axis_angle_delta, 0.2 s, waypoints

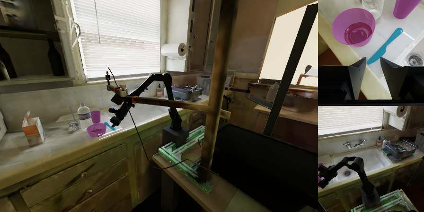R 268 346 220, 36 45 -82, 73 -69 -5, 33. Camera -508 616 643, 70 -62 -35, -66 -75 1

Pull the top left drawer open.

position: -3.2 -0.6 0.2; rotation: -0.23 -0.35 0.91 15.7; gripper: 3.2
